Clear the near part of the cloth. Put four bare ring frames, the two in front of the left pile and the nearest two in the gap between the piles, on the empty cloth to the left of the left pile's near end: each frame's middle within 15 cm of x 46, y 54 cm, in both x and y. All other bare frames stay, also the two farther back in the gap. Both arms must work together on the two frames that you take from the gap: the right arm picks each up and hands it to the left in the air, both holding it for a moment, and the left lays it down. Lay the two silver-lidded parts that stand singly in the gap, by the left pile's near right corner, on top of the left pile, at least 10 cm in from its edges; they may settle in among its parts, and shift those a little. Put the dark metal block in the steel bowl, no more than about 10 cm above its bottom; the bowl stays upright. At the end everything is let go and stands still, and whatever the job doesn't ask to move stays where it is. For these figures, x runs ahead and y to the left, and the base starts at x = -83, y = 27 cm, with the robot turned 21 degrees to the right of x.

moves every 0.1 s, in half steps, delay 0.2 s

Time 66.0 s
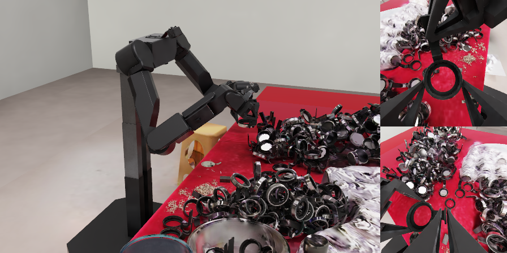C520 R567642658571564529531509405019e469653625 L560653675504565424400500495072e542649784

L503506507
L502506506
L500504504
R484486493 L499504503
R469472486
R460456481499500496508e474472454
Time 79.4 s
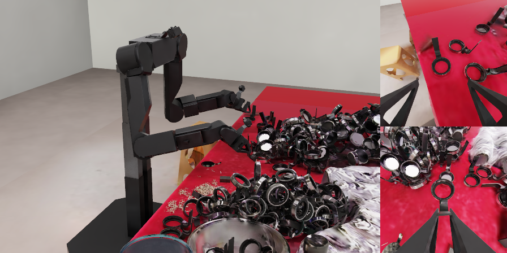C520 R562680667570566529536502407021e454665638 L576688830556563554569500428099e476673797

R449408567497464493490
R452404566497464493490
R451406566497464493490
R451408566497464493490
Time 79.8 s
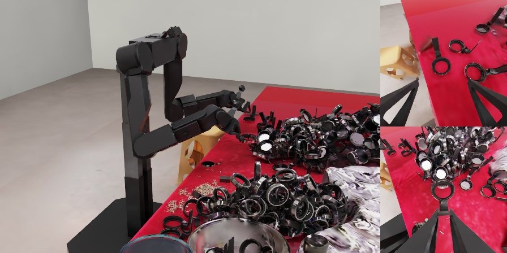C520 R551664682560566546559503419021e455663634 L576688830556563554569500428099e476673797

R449412567498464494490e548460458
R449410569500464494490e561450453
R466446535495478493490
R485482510498494494490
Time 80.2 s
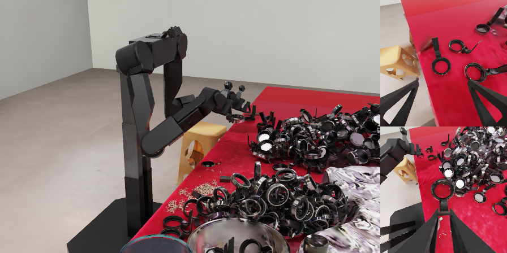C520 R542647696547565560577504437021e463659630 L576688830556563554569500428099e476673797

R491506499
R493510498
R495508498
R493508498
